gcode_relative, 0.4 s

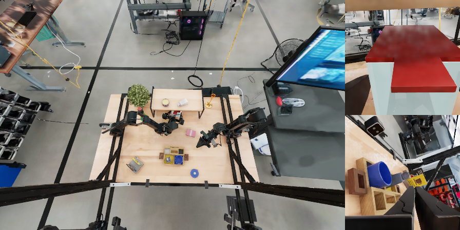R -121 -159 129, -61 78 -13, 23 33 92, 0. L 167 -8 74, 94 -32 -14, -32 -95 1, 78. Camera -302 11 1037, 42 1 -91, 1 -100 0

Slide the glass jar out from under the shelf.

T2 G91 G1 X6.7 Y-2.4 Z-0.8 A0.0 B0.0 C0.0 S77.7
